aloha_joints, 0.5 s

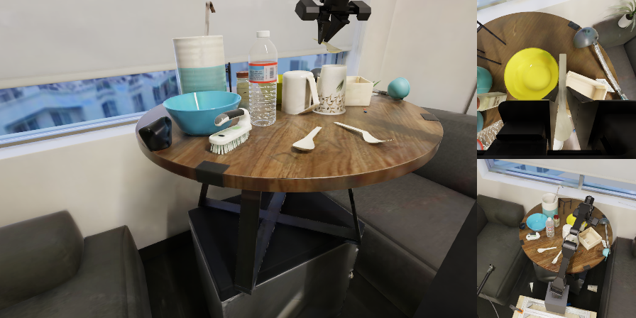R joints -12 125 124 -63 3 11, 506 -118 171, 41 -15 -90, -39 -92 -3, 9. Camera 40 492 186, 74 -49 -46, -57 -82 -4
[-0.211, 2.174, 2.162, -1.107, 0.058, 0.189, 0.11]

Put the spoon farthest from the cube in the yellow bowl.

[-0.081, 2.404, 2.203, -0.752, 0.131, 0.242, 0.00]
